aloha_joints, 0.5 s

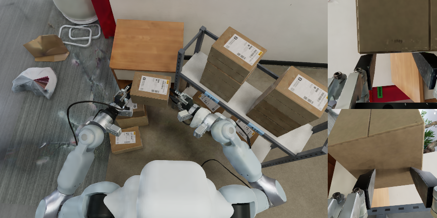R joints -54 49 11 129 -30 2 -32, 472 -4 570, 65 75 -13, 23 -3 97, 47. L joints 76 -43 -40 -133 33 1 33, 495 178 569, 86 -47 -20, -21 3 -98, 47. Camera 46 26 1519, 34 0 -94, 3 -100 1
[1.329, -0.744, -0.707, -2.322, 0.570, 0.010, 0.583, 0.46, -0.950, 0.851, 0.195, 2.244, -0.531, 0.033, -0.559, 0.46]

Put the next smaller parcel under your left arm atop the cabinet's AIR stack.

[0.718, -0.659, -0.499, -2.270, 0.298, 0.117, 0.857, 0.46, -0.712, 0.810, 0.394, 2.327, -0.270, -0.133, -0.824, 0.47]
